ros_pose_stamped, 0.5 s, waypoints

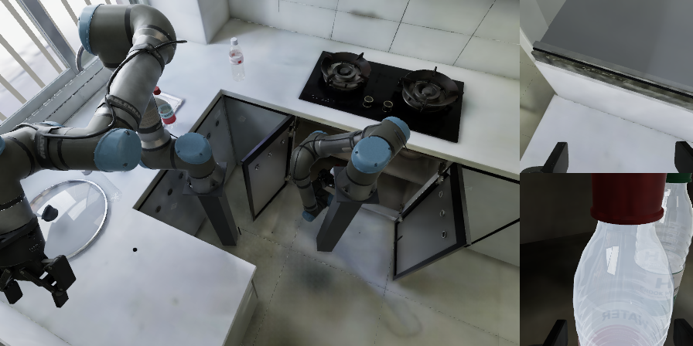R 430 -375 107, 65 -65 -39, -71 -71 0, 88. L -530 435 1175, -57 0 -82, 0 100 0, 87. Camera -563 1 1723, 52 7 -85, 7 -100 -4
right_pose: {position: {x: 0.4300, y: -0.3748, z: 0.1073}, orientation: {x: 0.771, y: -0.318, z: 0.509, w: 0.212}}
right_gripper: {position: 0.0875}
left_pose: {position: {x: -0.5295, y: 0.4352, z: 1.1747}, orientation: {x: 0.000, y: -0.954, z: -0.001, w: 0.301}}
left_gripper: {position: 0.0871}

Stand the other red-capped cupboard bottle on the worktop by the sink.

right_pose: {position: {x: 0.3914, y: -0.3343, z: 0.1184}, orientation: {x: 0.772, y: -0.318, z: 0.509, w: 0.210}}
right_gripper: {position: 0.0872}
left_pose: {position: {x: -0.5295, y: 0.4351, z: 1.1749}, orientation: {x: 0.000, y: -0.954, z: -0.001, w: 0.301}}
left_gripper: {position: 0.0872}
